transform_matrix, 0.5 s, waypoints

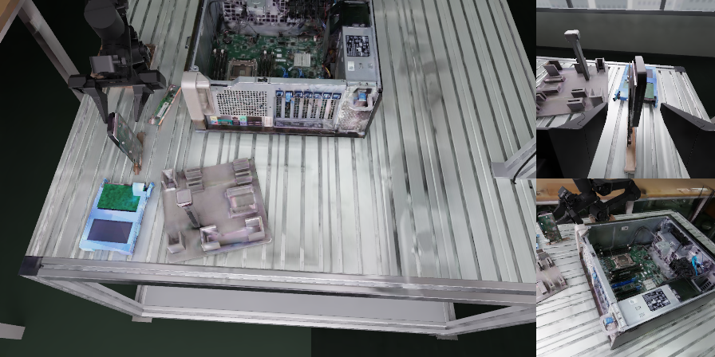R 166 -140 127, 65 -62 -44, -69 -72 0, 60. Camera 710 -277 749, -31 34 -89, 74 67 0
matrix: 0.316 -0.694 0.647 0.166 -0.311 -0.720 -0.620 -0.140 0.896 -0.005 -0.443 0.127; gripper: 0.060

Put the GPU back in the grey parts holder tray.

matrix: 0.311 -0.695 0.648 0.164 -0.311 -0.719 -0.622 -0.137 0.898 -0.008 -0.440 0.131
